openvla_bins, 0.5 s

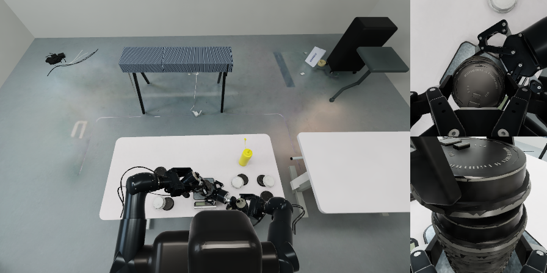R 0 335 1175, -79 -17 59, 49 -76 43, 84. L 1 289 1099, 29 31 90, 52 74 -42, 76. Camera 1252, 1 -49 -87

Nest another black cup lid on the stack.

128 128 128 128 128 128 228 129 134 139 128 128 127 205
